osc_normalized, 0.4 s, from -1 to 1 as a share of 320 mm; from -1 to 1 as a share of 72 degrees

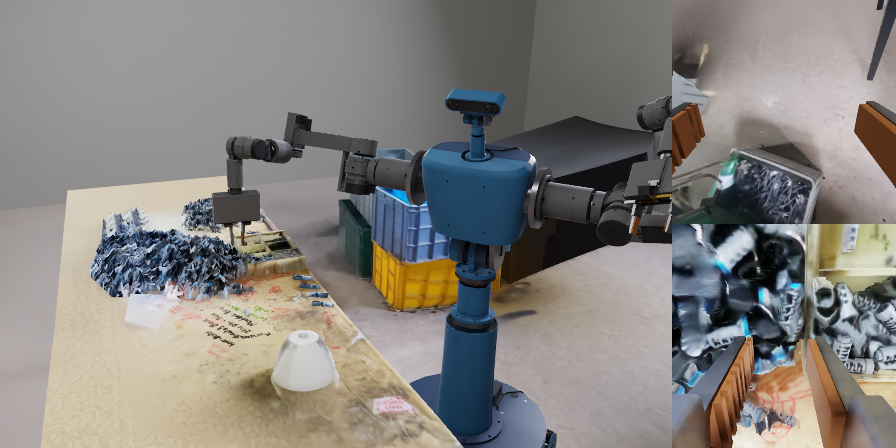R 378 -621 101, 2 -1 -100, -78 62 -2, 23. L 371 487 362, 67 0 -74, -38 -86 -35, 68. Base. Camera 1740 612 815, -79 -51 -34, -54 84 0

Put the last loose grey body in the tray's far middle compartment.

[0.304, 0.160, -0.030, 0.009, -0.011, -0.024, 0.31, 0.000, 0.000, 0.000, 0.000, 0.000, 0.000, -1.00, 0.000, 0.000, 0.000]
